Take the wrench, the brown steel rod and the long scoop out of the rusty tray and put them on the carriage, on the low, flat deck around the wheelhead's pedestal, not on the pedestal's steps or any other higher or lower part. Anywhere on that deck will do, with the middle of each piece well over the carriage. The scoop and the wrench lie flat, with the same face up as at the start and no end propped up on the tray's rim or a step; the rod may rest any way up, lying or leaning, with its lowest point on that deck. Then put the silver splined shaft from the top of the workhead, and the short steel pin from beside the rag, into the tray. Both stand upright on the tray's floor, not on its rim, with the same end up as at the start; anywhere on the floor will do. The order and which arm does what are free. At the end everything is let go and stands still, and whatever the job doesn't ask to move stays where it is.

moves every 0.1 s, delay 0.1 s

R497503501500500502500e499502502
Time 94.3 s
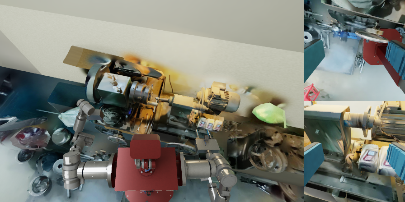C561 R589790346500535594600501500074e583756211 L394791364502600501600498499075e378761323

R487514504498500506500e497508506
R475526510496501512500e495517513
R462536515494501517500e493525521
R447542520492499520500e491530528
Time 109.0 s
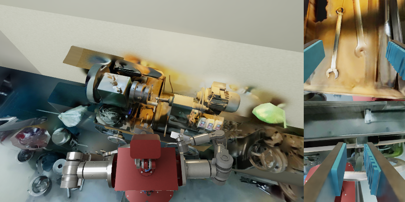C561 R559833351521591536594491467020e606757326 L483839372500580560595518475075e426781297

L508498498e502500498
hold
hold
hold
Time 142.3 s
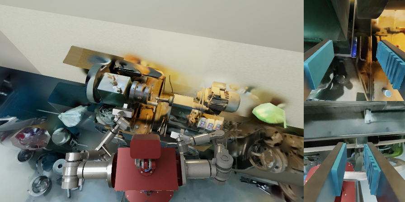C561 R559833351521591536594491467020e606757326 L444801403509577563598503482052e412778308

L471409530510503496500e507470537
L479428518508504496500e506474527
L489457508505503497500e504484516
L496483503e501494506
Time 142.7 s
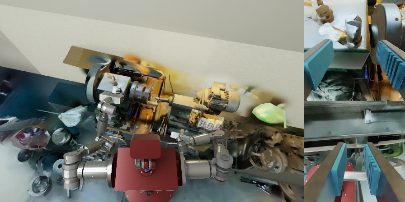C561 R559833351521591536594491467020e606757326 L433767415516568572598501478052e414767322

L499497500
hold
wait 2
L502503504
L503505508
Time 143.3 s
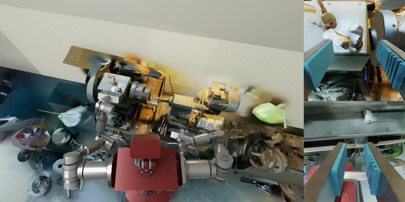C561 R559833351521591536594491467020e606757326 L432765415517567572597500477052e414765324

L503506509500500500495e482499505
L503507510500500500495e477499506
L502507509
L502507508
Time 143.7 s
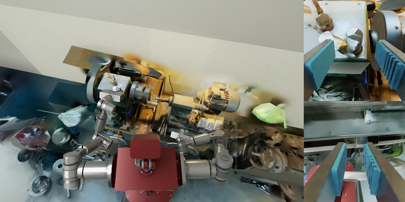C561 R559833351521591536594491467020e606757326 L434767419517567572597500477049e409765325

L502508508
L501508507e486499503
L501508507e483498504
L501507508
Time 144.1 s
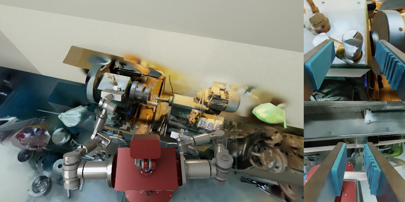C561 R559833351521591536594491467020e606757326 L435771423517567572597500477049e406765325

L502507507
L502507507
L501504504500500500480
L500501501500500500480e494499501
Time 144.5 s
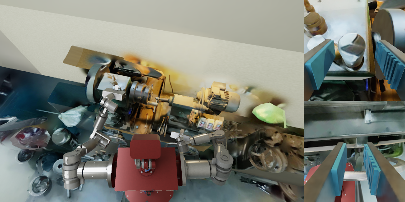C561 R559833351521591536594491467020e606757326 L436774426517567572597501477042e405765326

L500500500500500500492e494499502
hold
hold
hold
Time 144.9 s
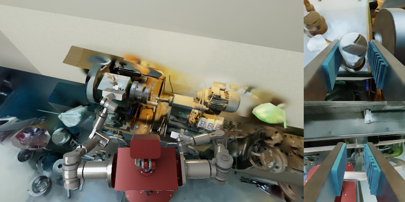C561 R559833351521591536594491467020e606757326 L435774426517567572597500477030e403764326

hold
L500500500500500500489
L500500500500500500489
L500500500500500500493
L500500500500500500493
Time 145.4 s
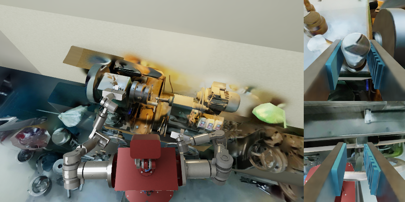C561 R559833351521591536594491467020e606757326 L435774426517567572597500477027e403764326

L500500500500500500493
L500494499
L500488498
L500491499
L498495495
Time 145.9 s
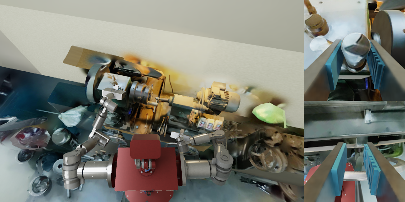C561 R559833351521591536594491467020e606757326 L435772425517568572597500477027e403763327

L497495491e492501499
L498495490e491501500
L498496491
L498497494
